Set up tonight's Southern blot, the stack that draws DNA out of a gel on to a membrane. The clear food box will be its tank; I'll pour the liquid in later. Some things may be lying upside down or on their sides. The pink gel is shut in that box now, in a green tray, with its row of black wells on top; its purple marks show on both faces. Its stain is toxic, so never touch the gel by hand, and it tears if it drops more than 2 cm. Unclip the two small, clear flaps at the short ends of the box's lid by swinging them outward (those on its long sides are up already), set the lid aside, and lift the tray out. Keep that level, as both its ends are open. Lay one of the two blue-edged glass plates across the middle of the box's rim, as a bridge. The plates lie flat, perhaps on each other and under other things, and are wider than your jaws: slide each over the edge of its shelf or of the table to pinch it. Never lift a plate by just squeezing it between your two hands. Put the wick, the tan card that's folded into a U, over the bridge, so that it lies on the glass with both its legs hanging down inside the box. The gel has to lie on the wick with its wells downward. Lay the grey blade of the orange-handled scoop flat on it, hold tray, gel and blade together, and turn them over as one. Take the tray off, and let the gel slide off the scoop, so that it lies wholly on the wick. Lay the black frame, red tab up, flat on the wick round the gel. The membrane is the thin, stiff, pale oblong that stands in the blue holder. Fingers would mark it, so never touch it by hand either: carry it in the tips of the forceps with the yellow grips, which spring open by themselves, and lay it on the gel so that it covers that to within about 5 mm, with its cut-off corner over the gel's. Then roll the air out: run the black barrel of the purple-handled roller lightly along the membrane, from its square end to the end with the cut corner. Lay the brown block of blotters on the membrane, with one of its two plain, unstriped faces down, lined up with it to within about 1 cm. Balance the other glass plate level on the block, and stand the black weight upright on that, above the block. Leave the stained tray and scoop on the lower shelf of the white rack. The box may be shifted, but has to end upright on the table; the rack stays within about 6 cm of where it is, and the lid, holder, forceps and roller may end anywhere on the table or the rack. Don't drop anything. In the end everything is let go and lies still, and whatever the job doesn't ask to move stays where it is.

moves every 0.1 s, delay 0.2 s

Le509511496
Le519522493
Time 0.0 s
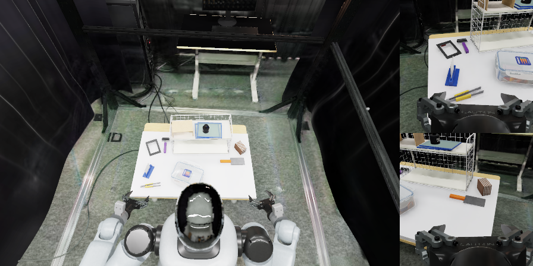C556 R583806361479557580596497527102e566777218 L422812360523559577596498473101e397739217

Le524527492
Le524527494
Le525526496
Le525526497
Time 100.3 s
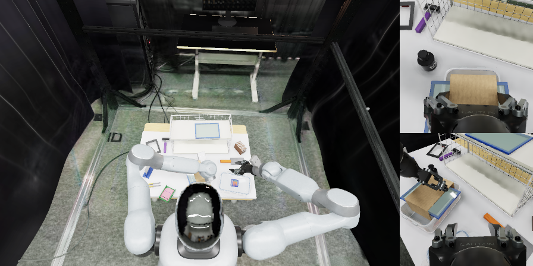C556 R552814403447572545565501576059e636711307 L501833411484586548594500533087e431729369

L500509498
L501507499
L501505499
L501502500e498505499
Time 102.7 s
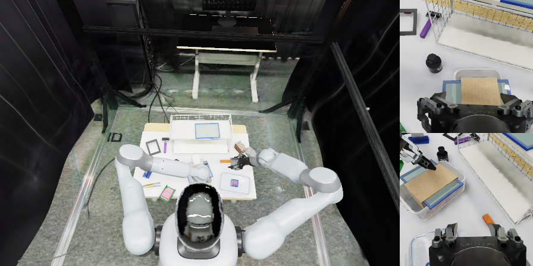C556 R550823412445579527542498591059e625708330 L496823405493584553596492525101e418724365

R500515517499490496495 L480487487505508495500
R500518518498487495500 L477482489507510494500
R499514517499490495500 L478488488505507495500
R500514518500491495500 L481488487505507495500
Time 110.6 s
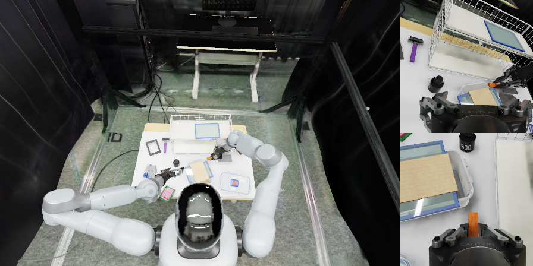C556 R521842430455589502492493599019e585719364 L472803396542559569587453488095e367720310

R496473498496504504490 L501503497499498488492
R492470491490508507490 L507500495499498483493
R491466494489510509490 L504504495498496482488
R490469494488510510490 L505503495499497482492
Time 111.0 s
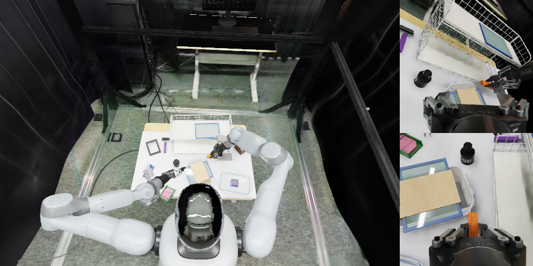C556 R519831428451587500497499600019e588714362 L475803394552550569576436490086e366722306

R491474492488510510490 L505503495499497482488e500511496
R491479493488510509490 L504503495499497483492e500512498
R491485490487510509490 L505500497500497482488
R490488491487510510490 L506501497499497482492
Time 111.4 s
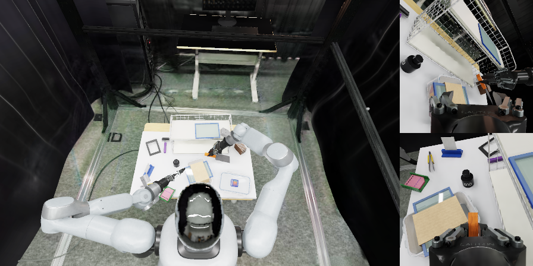C556 R515819425439579493510517598019e593713360 L478803391561537570556418494074e365725304

R492490492487511510490 L506502496499497482488
R492491492487511509490 L506501496500497482492
R491491490487510509490 L506503496499497482488
R490490489487509510490 L506502496499498482492
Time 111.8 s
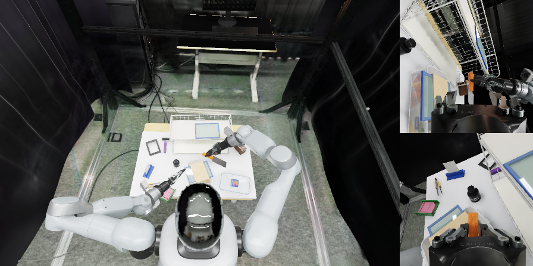C556 R511814421427567490521536591019e597717358 L481802389566520572532405498061e366730307

R490490489487510510490 L507501495500498482488e506525506
R490491490487510510490 L506502496500497482492e507529504
R490491489487510509490 L503502499499498490495
R490491489486510509490 L501502502
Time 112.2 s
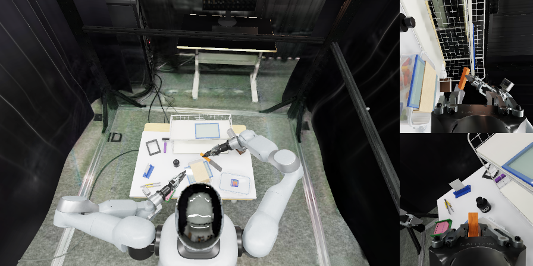C556 R507810418416554491527555579019e601721356 L484802386567504574505400500048e369738311

R490490489486510510490 L499499502
R491491489487510510490
R491491489487510509490
R490491489487510509490 Le499504494
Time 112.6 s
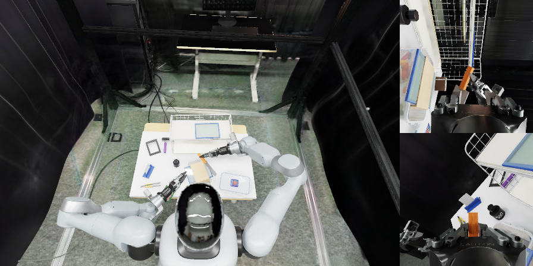C556 R502806414408539495528573562019e606726352 L485803386566501575500400502046e370742311

R489490488487509510490 Le499505493
R490491487487509510490
R490491488487510509490
R490491488486510509490
